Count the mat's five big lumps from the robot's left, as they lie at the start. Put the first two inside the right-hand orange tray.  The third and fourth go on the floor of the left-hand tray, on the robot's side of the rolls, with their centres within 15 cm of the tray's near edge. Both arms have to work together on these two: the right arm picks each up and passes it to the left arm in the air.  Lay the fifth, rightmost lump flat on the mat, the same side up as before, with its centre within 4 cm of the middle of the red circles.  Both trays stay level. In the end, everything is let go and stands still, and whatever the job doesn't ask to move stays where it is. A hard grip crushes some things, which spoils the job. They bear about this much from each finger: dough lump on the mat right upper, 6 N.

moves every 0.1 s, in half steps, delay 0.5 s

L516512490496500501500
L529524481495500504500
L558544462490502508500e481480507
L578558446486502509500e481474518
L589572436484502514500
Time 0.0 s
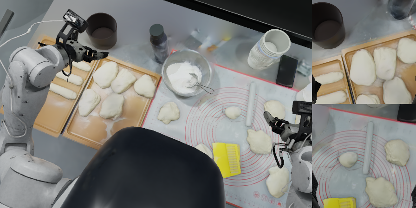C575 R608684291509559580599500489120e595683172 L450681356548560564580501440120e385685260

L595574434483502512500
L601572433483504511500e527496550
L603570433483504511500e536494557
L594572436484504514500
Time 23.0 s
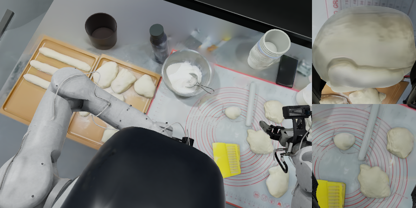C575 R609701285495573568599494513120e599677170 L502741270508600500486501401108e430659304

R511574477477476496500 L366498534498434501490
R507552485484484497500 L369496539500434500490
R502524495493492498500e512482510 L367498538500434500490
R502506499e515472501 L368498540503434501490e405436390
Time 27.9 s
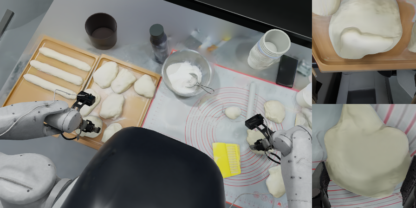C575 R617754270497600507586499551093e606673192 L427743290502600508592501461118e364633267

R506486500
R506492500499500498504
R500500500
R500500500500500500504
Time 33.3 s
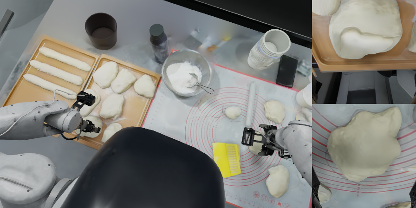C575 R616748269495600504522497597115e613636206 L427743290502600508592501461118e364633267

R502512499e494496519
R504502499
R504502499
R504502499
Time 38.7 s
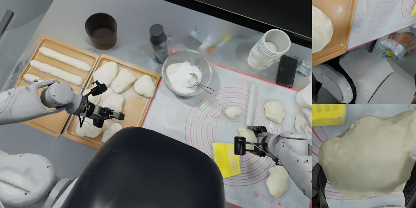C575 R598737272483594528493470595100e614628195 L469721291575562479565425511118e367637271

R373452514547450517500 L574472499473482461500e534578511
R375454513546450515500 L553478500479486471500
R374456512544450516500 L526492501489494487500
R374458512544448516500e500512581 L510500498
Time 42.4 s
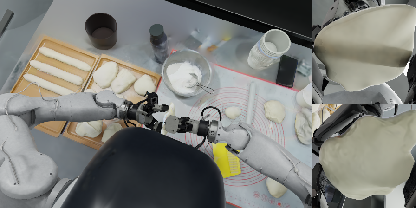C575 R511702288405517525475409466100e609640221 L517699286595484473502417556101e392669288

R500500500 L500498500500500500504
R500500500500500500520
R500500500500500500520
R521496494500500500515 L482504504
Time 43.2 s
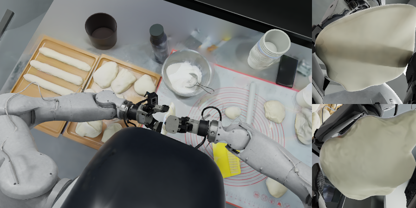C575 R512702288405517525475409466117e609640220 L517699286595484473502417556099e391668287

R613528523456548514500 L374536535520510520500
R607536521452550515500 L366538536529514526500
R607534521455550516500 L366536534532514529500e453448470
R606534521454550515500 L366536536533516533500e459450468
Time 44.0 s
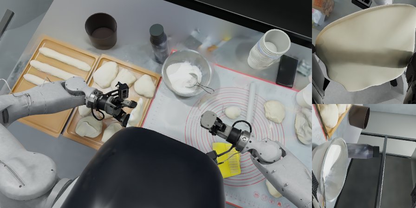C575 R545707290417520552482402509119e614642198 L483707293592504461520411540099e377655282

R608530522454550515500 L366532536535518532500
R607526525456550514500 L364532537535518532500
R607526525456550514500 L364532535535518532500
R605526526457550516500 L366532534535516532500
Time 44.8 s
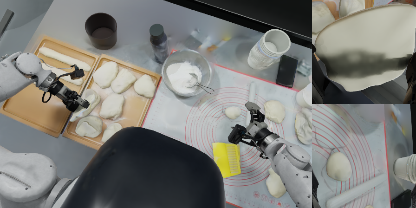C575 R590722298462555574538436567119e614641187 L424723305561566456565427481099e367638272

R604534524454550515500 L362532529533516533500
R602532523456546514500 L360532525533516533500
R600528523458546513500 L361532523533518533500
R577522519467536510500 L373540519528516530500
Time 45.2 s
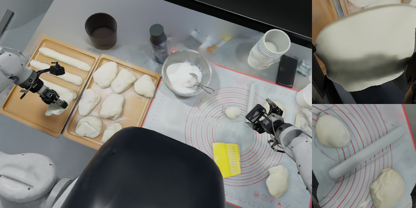C575 R611728302479575562568465565119e614640197 L397730312538587469575451455099e365632267

R554516514478524504500 L387546516524514525500
R528510507490512502500 L426556508514508516500
R510506503 L461562499505502509500
L488552496
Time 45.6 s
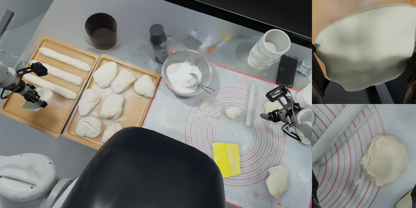C575 R630734306487591540590493543119e611643214 L370737319514599490575483436099e363629264

L492538495
L493518498
L493508498
L494502500
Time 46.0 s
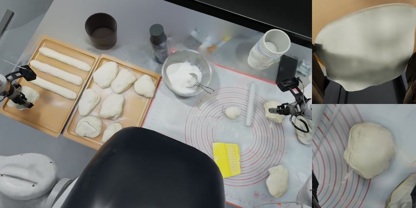C575 R637736308489594533594499534119e606647227 L355747322502600502571500430099e363629264

L496502499
L496502499
L495502498
L496500499
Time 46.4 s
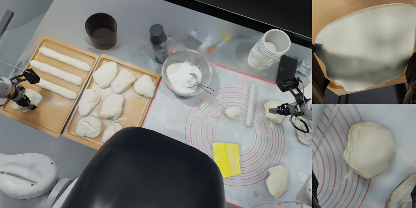C575 R637736308489594533594499534119e606647227 L354751322501600501571500430099e364632266

L497500499
hold
hold
hold
R502510499497510499500 L500500500500500500514
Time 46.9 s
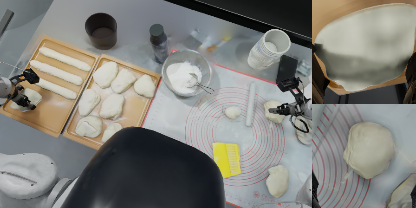C575 R637736308489594533594499534119e605647227 L354751322501600501571500430099e364633266

R505522496495520498500 L500498500500500500512
R505544492489534498500 L500486500500500500509
R507558491486546497500 L502474499
R504568492490534497491 L503454503
R502570493493518498491 L504442505
R502556495496508499490 L504448505
R501540497497502499495 L504460505
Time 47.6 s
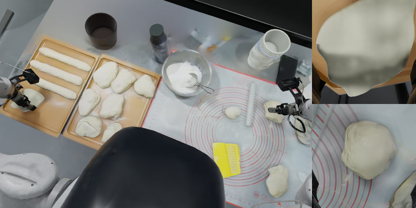C575 R638740308495595531598499519119e604649228 L353751321500600501571500430110e364631265

R503518497499500498482 L505478502
R501506497500500500482 L504490505
R504500499500500500482 L505498502
R504500499500500500482 L505498502
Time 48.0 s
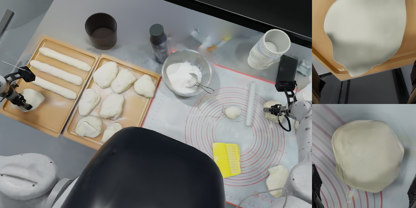C575 R638753307501597526600498503110e600655232 L353742321500600501571501430110e363628262

R500500500500500500482 L505498502
R500502500500500500482 L503498503
R500502500500500500491
R500500500500500500491
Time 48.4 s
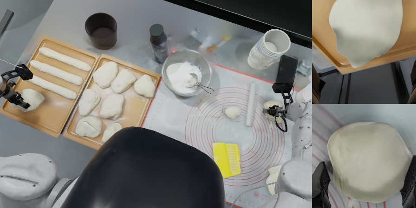C575 R639755307502596526600498503088e598658234 L353739321500600501571501430110e362626261

R500500500500500500491
hold
R500498500
R500496500
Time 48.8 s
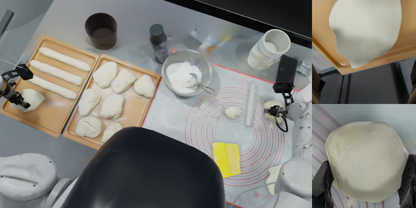C575 R639755307501596526600498503085e598659234 L354739321501600501571500430110e362626261

R500492500
R500486500
R504488501
R506492500
R506496498
R504496499
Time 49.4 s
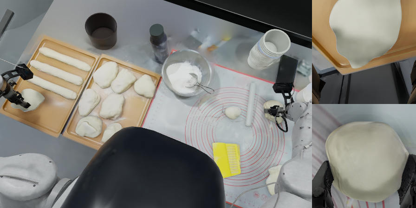C575 R638755307501597526600498503085e598658234 L354739321501600501571500430110e362626261

R506494500
R506494500
R504496501
hold
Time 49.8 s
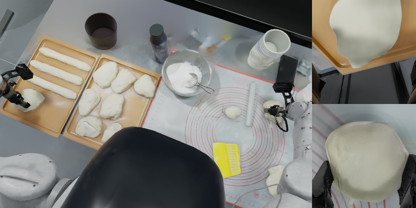C575 R638754307501596526600498503085e599657233 L354739321501600501571500430110e362626261

hold
hold
R500488500 L526494497497498492500
R500478500 L551486494496498482500
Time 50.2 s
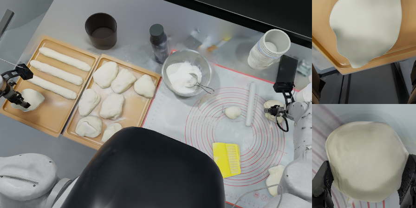C575 R639753307501596526600498503085e600657233 L354739321501600501571500430110e362626261

R489454500499502504490 L595476491493496469500
R478436499498504507490 L623468487489494459500
R430432502497512522490 L644464486487494454500
R387440500495520534490 L648462485487494452500
R363448497493522541490 L650462484486494450505
R362448495494522543490 L653462483486494450505
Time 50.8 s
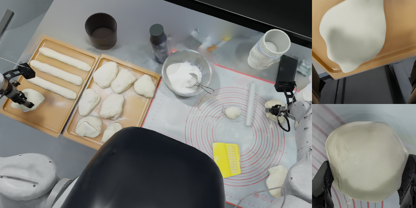C575 R638749306501597525600498502085e602653230 L364736320514599498573489432110e362625261

R364450494494522543490e517506460 L653464481487494452505
R363450492494522543490e514514463 L654464480484494450500
R359452492493522545490 L654464478484494450500
R360454489492522543490 L651466477484496450500
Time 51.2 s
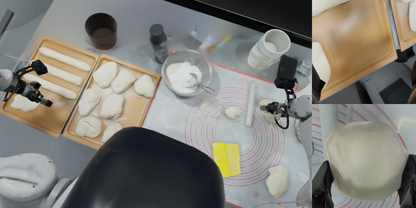C575 R620737305485596522598518488084e607647224 L394728318548587491567457439112e362626261

R362454490492522541490 L652464474486494450500
R362454489492522541490 L652464474484494450500
R362454489492522543490e504534469 L654464472483494449500
R363454486492522543490e501542468 L654464474483494449500
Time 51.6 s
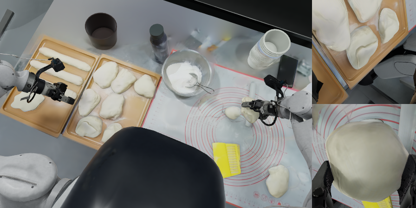C575 R593727304460589522584545470084e610647216 L425719315576564488550431448116e364630265

R361454487490524544490 L654464472483496449500
R360454485490522542490 L652462474484496450500e542604527
R360454485490522542490 L647464476484494450500e549616516
R362454484492522543490 L639464479484492450500
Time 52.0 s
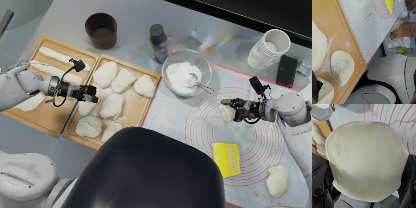C575 R566717303440576525561564453084e611650211 L456711313594531489524413457116e367639271

R370458481492520541490e488550483 L606476483487496464500
R377460483490520538490e483554489 L576482487491498476500
R403468486494514530490 L535492496496498489500e521544486
R429476485497508520490 L513498495e506528481
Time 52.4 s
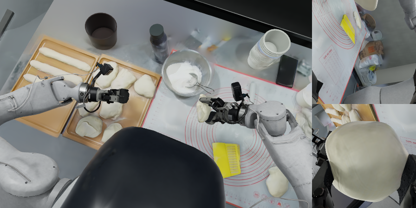C575 R540707302425557534529575440084e611657206 L487702309600494492492406467116e375655278

R466488493497504510490
R483492495
R497496499 L501504496
L501504496
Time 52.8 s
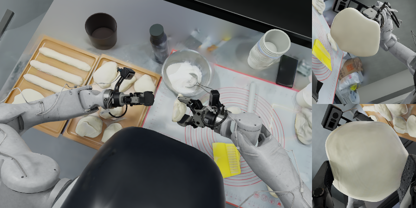C575 R517699300418539543501575434084e609664204 L503698307597475495475407473116e383669279

hold
hold
hold
hold
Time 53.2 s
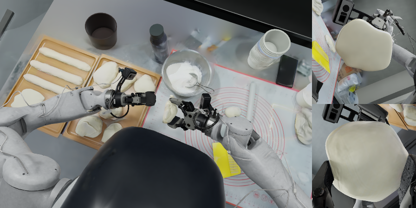C575 R514698299418536544497574433084e608667204 L503698307597475496475407473116e384672278

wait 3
L509498495503506501500
L517498489504514505500
L537494480505526507500
L551492471505534509500e543520525
L561486474506524504500e543530514
L561480486504510501500
L547486489
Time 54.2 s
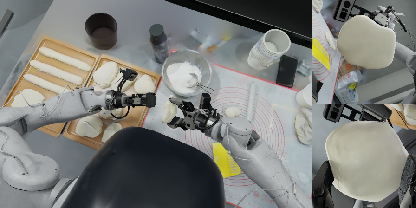C575 R513697299418536544496574433084e608667204 L504699305597477491475407473116e386673279

L533488492
L518494496499500498491
L508494497499500498491e503512490
L502496499500500500482e500510489
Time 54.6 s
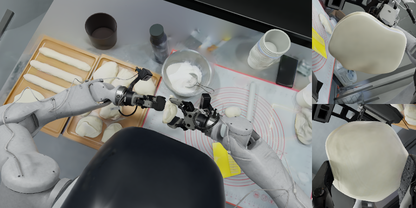C575 R513697299418536544496574433084e608667204 L515698299595483474476406475116e392676282

L501496502500498500482
L500496500500500500482
L500498500500500500482
L500498500500500500491
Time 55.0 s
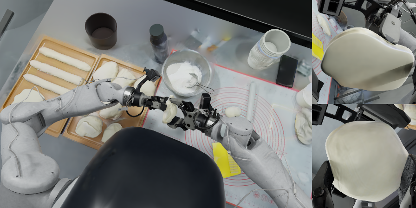C575 R513697299418536544496574433084e608667204 L520697298595482473475407474109e395678283

L500498500500500500460
R500500500 L500498500500500500460
R500500500500500500520 L500498500500500500460
R500500500500500500520
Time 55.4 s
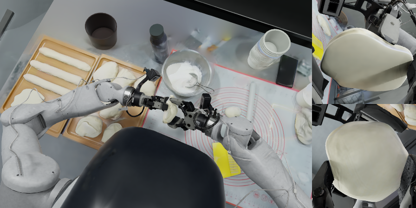C575 R514697299418536544496574433084e608667204 L520696299595482473475407474102e395679282

R518494491500500500515 L481502505
R536486483 L462508512
R573488467500500494500 L425520521505502507490e461484480
R596490453502496487500 L401528525510504511490e449476478
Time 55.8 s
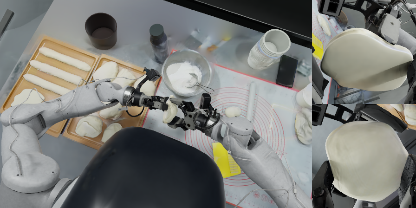C575 R514697299418536544496574433088e608666203 L520696298595483473476406474102e395679281

R615514448504494471500 L379534531518504519490
R616534445505490460500 L371540526523508528490
R616542443504488458505 L367542521529514534490
R615542441504488458505 L369542516535516536490e450440484
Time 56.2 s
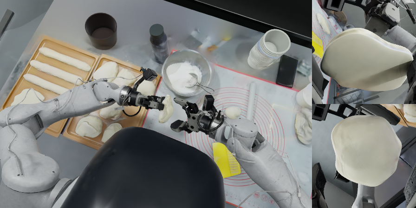C575 R519695295417536542498574433103e610662198 L512698299594484471476407474102e391676280

R617542441503488456506 L368542516538516539490e454442478
R617542441504488458500 L369540514536516540490
R615542441504488458505 L368540512537518542490
R617544441504488458500 L368542512537518542490
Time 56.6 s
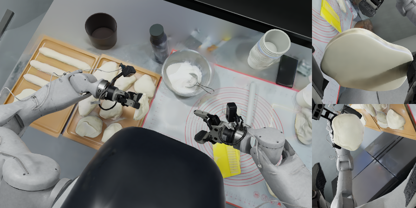C575 R541700283424554537521574437104e613653185 L487706303593506463490409461102e380666277

R616542439504488458505 L368540512537518542490
R616542439502490459500 L369540509536518540490
R615542437502490459505 L369540509536518540490
R615542435502488459500 L369540507537518542490
